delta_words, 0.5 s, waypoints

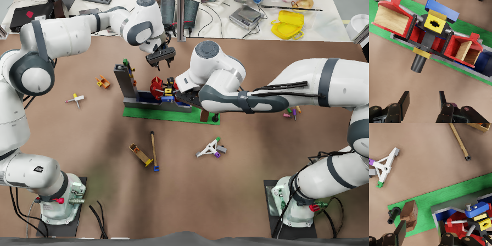R 65 831 524, -4 99 12, -92 -8 38, 50. L -87 883 753, 12 99 -2, -94 11 -32, 49. Camera 1092, 2 90 45, 100 -2 0

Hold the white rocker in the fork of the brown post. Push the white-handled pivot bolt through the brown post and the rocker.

R right 60 down 20 near 20 tipnear 10 cw 8 tipleft 9 close 1 L left 10 down 10 away 35 tipnear 2 ccw 17 tipleft 2 close 1
